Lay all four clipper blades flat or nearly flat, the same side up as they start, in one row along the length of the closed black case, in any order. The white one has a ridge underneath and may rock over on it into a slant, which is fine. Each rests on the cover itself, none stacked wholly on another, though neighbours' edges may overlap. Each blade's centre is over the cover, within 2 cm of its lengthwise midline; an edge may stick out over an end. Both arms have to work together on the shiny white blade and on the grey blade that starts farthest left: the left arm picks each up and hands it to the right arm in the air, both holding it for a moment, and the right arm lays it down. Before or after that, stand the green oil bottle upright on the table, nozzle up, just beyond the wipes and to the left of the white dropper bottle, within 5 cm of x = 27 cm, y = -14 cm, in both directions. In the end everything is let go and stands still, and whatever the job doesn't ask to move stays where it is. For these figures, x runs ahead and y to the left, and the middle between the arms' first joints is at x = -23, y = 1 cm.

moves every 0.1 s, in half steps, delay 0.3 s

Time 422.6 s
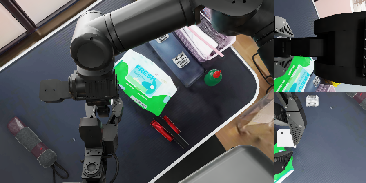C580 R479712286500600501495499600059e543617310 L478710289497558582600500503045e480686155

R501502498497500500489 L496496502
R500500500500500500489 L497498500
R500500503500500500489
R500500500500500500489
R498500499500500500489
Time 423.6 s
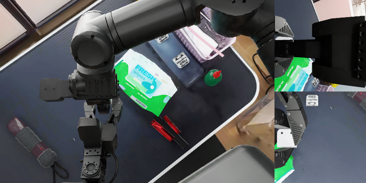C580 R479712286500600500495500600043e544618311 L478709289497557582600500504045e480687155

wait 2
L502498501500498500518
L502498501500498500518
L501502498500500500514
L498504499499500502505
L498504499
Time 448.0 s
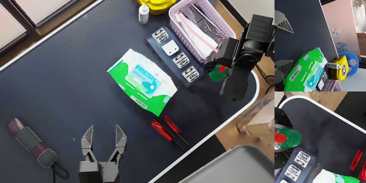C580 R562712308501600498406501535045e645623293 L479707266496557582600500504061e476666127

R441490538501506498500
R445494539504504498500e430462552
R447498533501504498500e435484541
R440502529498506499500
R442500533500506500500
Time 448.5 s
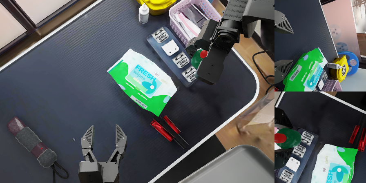C580 R547705316499600500409499541045e629608309 L479707266496557582600500504061e476666127

R442500533500506500500
R440502535501508498500
R442500533501506498500
R441500530500506500500e443508519
R439502534500506500500e442514516
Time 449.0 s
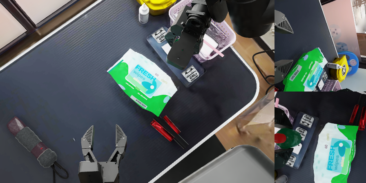C580 R533705324500600500412500547045e613604317 L479707266496557582600500504061e476666127

R442502529500506500500
R441504530500506500500
R437508532500506500500
R441508530500506500500
R446522527500508500500
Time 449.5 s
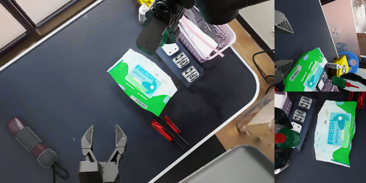C580 R518705333500600500414500552045e597605322 L479707266496557582600500504061e476666127

R448536528498510499500
R455538523498508499500
R468550516500506500500e463544499
R478560509499506502500e474550498
R489564501497506500500
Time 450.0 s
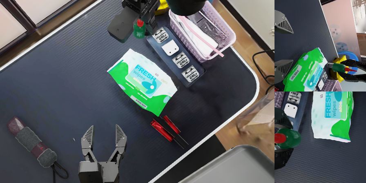C580 R503710340500600500418500557045e582609323 L479707266496557582600500504061e476666127

R493538502
R497530500
R496532502
R498534499
R501528498
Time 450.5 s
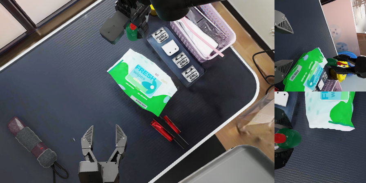C580 R499721342500600500420500561045e576617323 L479707266496557582600500504061e476666127

R503522500
R502518501
R500514500
R500514500
R500514500
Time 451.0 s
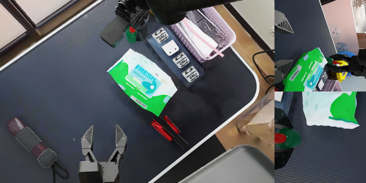C580 R499728343499600500420500561045e574621322 L479707266496557582600500504061e476666127

R502516501
R502510501
R501504498
hold
hold
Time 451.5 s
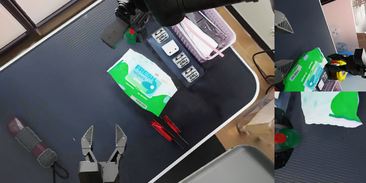C580 R499732343499600500420500561045e573623322 L479707266496557582600500504061e476666127

hold
R500500500500500500514
R500500500500500500514
R500500500500500500511
hold
hold
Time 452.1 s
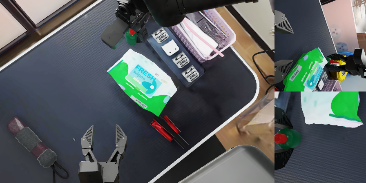C580 R499732343500600500420500561050e573623322 L479707266496557582600500504061e476666127

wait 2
R500452500
R500404500
R494374508
R494374508
R495424506e519474502
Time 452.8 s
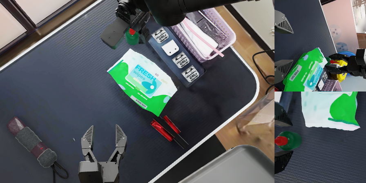C580 R499730342501600499420501560058e573622322 L479707266496557582600500504061e476666127

R496472505e510500500
hold
hold
hold
hold
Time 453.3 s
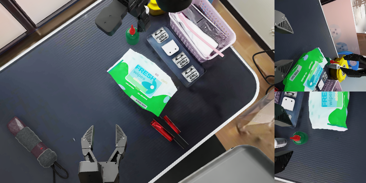C580 R498708343499600500420499561058e578612323 L479707266496557582600500504061e476666127

hold
hold
hold
hold
hold
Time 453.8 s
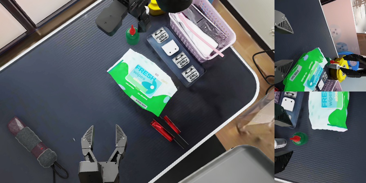C580 R499708343500600500420500561058e578612323 L479707266496557582600500504061e476666127

hold
hold
hold
hold
hold
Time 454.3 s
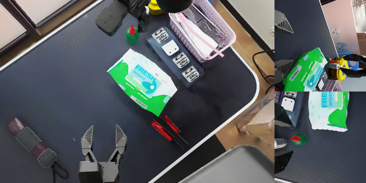C580 R499708343500600500420500561058e579612323 L479707266496557582600500504061e476666127

hold
hold
hold
